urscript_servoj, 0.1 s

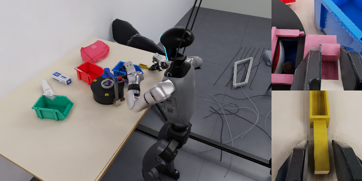R joints 0 -65 6 12 63 7 11, 303 -336 12, 87 3 -50, 4 -100 1, 22. L joints -55 9 -38 -8 -67 51 58, 336 -71 93, 78 -39 -50, -44 -90 1, 16. Camera -285 827 881, 40 -66 -64, -85 -52 0
servoj([-0.0052, -1.1314, 0.1111, 0.2175, 1.0951, 0.1273, 0.1902]) # right
rq_move(185) # right
servoj([-0.9561, 0.1507, -0.6690, -0.1425, -1.1758, 0.8955, 1.0062]) # left
rq_move(204) # left

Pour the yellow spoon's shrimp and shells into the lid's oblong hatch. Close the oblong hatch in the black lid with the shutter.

rq_move(184) # right
servoj([-0.9542, 0.1722, -0.6572, -0.1479, -1.1882, 0.9040, 0.9896]) # left
rq_move(255) # left
